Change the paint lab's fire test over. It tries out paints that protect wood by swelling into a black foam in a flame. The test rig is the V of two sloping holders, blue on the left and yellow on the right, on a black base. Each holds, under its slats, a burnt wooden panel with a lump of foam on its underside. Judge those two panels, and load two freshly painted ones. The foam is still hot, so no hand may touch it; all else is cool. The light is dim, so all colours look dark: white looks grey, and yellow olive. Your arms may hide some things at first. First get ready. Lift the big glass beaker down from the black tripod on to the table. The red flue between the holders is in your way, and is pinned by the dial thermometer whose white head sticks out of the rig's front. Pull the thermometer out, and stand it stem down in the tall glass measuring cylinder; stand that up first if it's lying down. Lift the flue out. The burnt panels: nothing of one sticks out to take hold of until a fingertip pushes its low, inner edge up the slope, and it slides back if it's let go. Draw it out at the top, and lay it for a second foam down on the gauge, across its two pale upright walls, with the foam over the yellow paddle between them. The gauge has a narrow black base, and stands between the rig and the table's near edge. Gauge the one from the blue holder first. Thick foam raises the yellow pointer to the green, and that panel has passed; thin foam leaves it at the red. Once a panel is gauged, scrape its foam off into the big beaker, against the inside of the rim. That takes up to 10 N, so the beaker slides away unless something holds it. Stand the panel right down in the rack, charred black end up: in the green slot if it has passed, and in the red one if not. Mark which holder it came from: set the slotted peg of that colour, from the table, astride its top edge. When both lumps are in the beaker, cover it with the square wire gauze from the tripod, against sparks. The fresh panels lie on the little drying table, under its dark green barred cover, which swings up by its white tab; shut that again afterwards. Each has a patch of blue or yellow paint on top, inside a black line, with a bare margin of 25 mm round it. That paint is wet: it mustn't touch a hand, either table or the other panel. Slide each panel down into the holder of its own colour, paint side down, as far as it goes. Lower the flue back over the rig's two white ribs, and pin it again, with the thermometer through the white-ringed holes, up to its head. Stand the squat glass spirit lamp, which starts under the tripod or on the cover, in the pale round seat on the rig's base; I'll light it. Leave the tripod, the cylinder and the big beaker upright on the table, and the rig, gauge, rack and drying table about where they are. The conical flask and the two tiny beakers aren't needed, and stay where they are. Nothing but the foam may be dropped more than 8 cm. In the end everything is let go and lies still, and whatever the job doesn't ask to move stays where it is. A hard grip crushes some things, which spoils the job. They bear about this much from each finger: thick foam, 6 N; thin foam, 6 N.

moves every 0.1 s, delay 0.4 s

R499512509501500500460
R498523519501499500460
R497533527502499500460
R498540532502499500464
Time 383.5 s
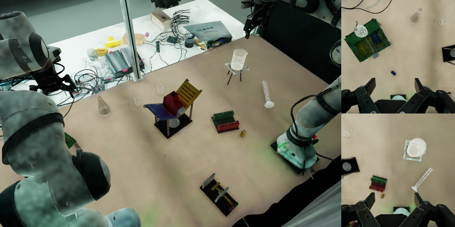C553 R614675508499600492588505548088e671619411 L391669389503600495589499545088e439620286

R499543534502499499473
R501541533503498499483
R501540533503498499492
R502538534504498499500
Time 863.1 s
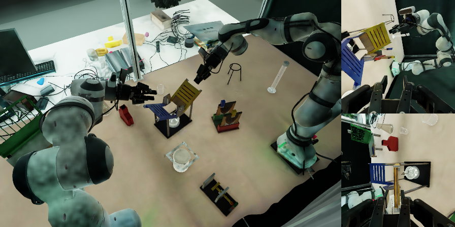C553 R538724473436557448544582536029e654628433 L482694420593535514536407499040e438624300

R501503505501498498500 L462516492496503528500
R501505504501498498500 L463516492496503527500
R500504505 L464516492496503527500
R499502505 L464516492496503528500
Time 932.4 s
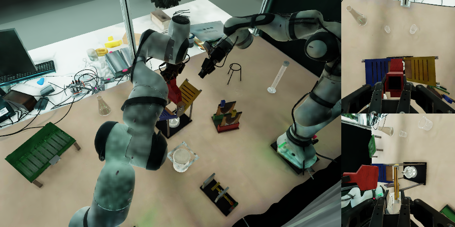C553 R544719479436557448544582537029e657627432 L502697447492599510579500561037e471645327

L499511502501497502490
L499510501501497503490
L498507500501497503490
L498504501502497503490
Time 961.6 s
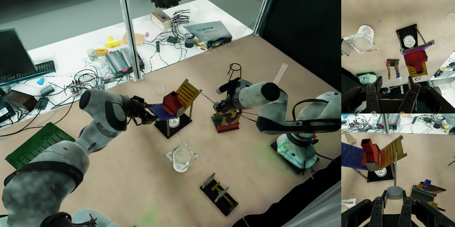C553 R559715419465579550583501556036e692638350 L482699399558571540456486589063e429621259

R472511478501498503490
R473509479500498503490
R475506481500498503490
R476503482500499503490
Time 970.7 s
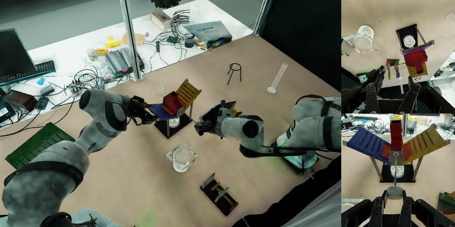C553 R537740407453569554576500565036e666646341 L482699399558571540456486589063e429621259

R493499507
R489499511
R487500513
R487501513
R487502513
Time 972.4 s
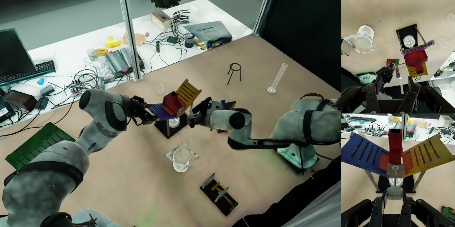C553 R527739420455569556576498565036e653645345 L482699399558571540456486589063e429621259

R494502504498499502490
R495502503498499502490
R495502503
R494501504
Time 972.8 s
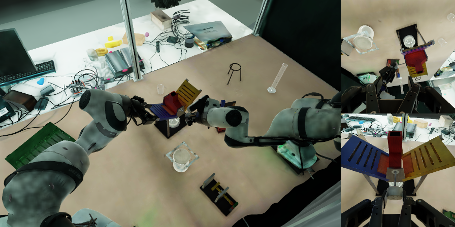C553 R525739422455569556576497565036e649645347 L482699399558571540456486589063e429621259

R494501504498499502490
R495501503498499502490
R496501501498499502490
R498501500498499502490
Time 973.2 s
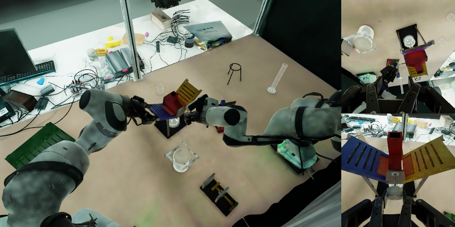C553 R524740424455569556576497564036e648645348 L482699399558571540456486589063e429621259

R498501499498499502490
R498501499498499502490
R498501499498499502490
R499501499498499501490
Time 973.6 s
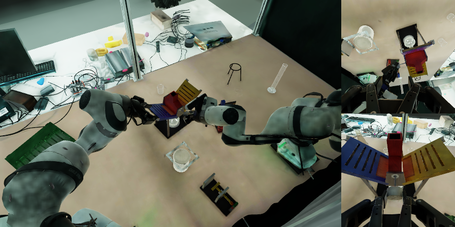C553 R523740425455569556577497564036e646645348 L482699399558571540456486589063e429621259

hold
R501501498
R501501498
R501501498
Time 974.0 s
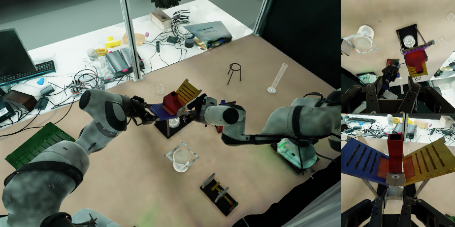C553 R522740425454569556576498565036e646645348 L482699399558571540456486589063e429621259

R501501498
R501501498
R501501498
R501501498
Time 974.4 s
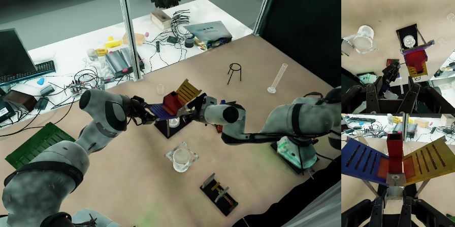C553 R522740425454570555576500565036e646644350 L482699399558571540456486589063e429621259

R501501498502500502490
R501502498503500503490
R501501498503500503490
R501501498503501502490
R501501498503501502490
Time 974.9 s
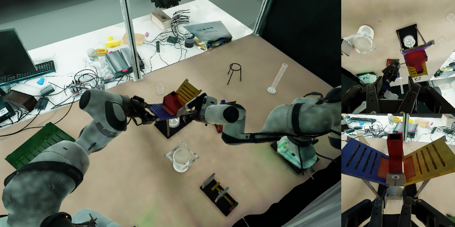C553 R522740425453570555576500565036e646644350 L482699399558571540456486589063e429621259

R501501498503501501490
R501501498502501501490
R500500498
R500500498
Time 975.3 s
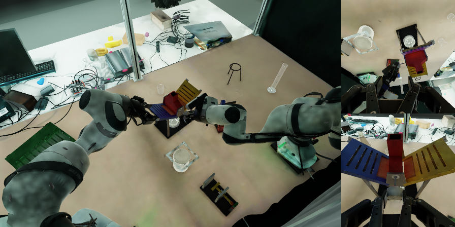C553 R522740425452569554575500566036e646644350 L482699399558571540456486589063e429621259

hold
R499500500
R498499501
R497499502
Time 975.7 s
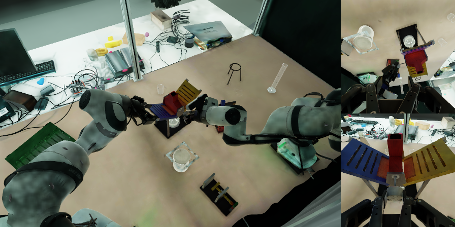C553 R522740425452567556575500566036e646646348 L482699399558571540456486589063e429621259

R496499503
R495499505
R494499506
R493499507
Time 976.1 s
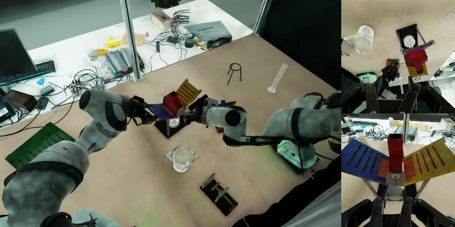C553 R522740425452567557576499566036e646647347 L482699399558571540456486589063e429621259

R492499508
R491499509
R490499510
R490499510
R491498509
R492498508
R492498507
R492498507
R492498507
R493498506
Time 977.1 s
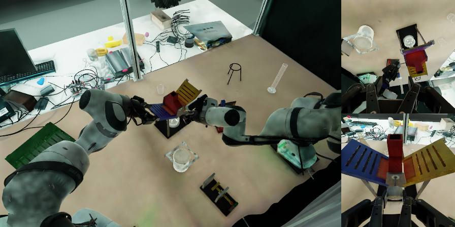C553 R522740426452567557576499565036e645647347 L482699399558571540456486589063e429621259

R495498504
R497498502
hold
hold
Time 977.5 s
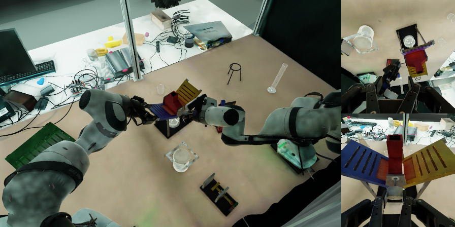C553 R521740427452567557576500565036e644647348 L482699399558571540456486589063e429621259

R501499498
R501499498
R501499498
R501499498
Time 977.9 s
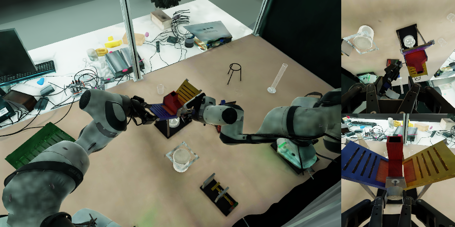C553 R520740428452567557576499565036e643647349 L482699399558571540456486589063e429621259

R501500498
R501500498
R501500498
R501500498
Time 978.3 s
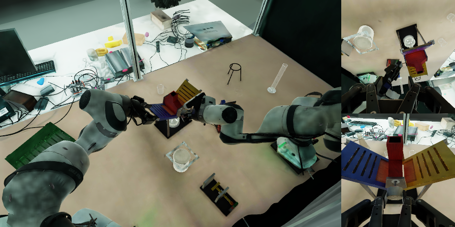C553 R519740428452567556576500565036e643646350 L482699399558571540456486589063e429621259

R498499501
R496499504
R494499506
R492499508
R491499509
R490499511
R489499511
R490499511
R491499509
R493499507
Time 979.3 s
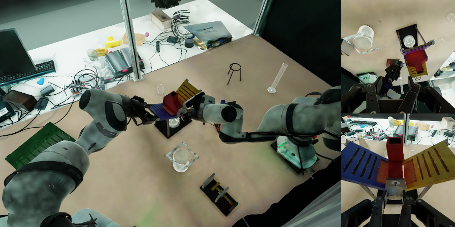C553 R519740429452568556576500566036e642646350 L482699399558571540456486589063e429621259

R495499506
R495499505
R495500505
R496500504
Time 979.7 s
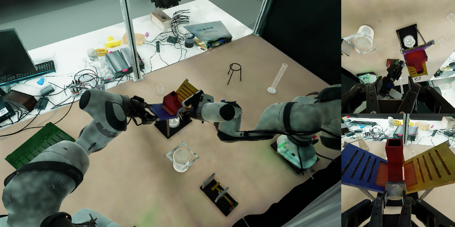C553 R517740430452568556576501565036e640646352 L482699399558571540456486589063e429621259

R496499503
R498499502
hold
hold
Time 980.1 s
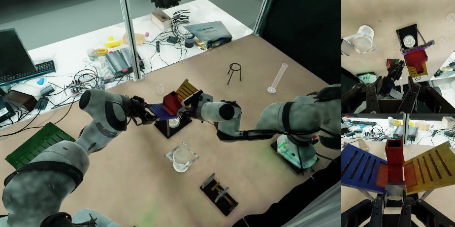C553 R517740431452568556576500565036e640646352 L482699399558571540456486589063e429621259

hold
R499499500501500500526
R499499500501500500526
R499499500501500501526
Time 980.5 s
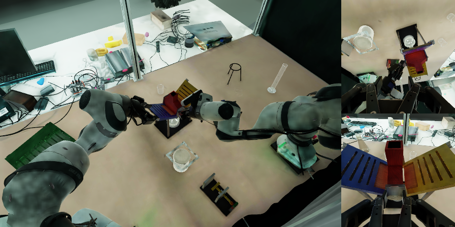C553 R516740432452568556576500565036e639646353 L482699399558571540456486589063e429621259

R502501502501501500519
R505503504501502500510
R506505505
R506505505
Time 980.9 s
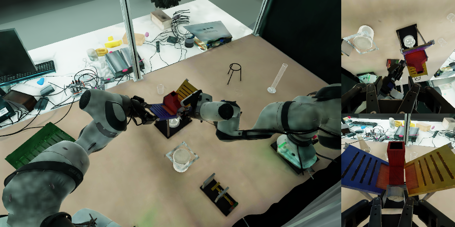C553 R515739431451567555575500566047e639646353 L482699399558571540456486589063e429621259

R506504504
R506504503
R505503502
R503501500
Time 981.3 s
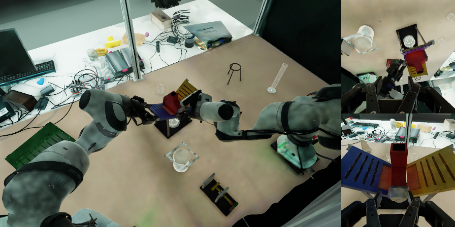C553 R515739431450567556575500567062e639646352 L482699399558571540456486589063e429621259

hold
hold
R501499498
R501499498
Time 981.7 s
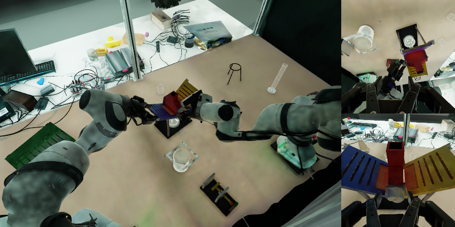C553 R516740432451566557576499565062e639647351 L482699399558571540456486589063e429621259

R509488489
R518476479
R526466471
R532462465
R526475475
R519488487
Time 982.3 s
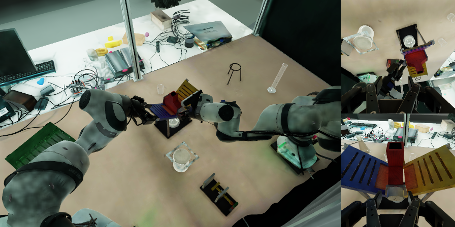C553 R516738431451566557576500565062e641647350 L482699399558571540456486589063e429621259

R511499500
R507503507
R505503507
R504503505
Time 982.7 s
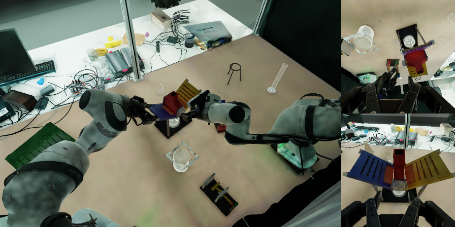C553 R522728421450565557575500566062e653644346 L482699399558571540456486589063e429621259

R502503503
R501502501
hold
hold
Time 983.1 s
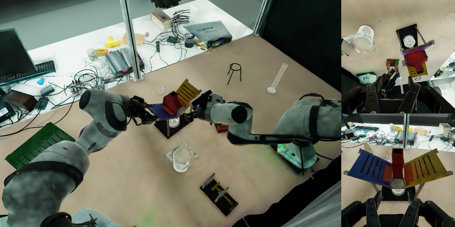C553 R524727421451565557576500565062e656644346 L482699399558571540456486589063e429621259

hold
hold
hold
hold
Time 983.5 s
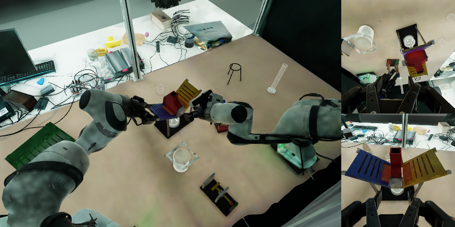C553 R525728422451566557576500565062e656644346 L482699399558571540456486589063e429621259

hold
hold
hold
hold
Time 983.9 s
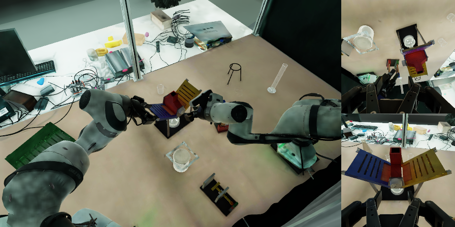C553 R525728422451566557576500565062e656643346 L482699399558571540456486589063e429621259

hold
hold
hold
hold
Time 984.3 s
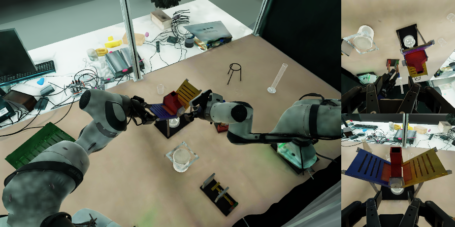C553 R525728422451567557576500565062e656643346 L482699399558571540456486589063e429621259

done
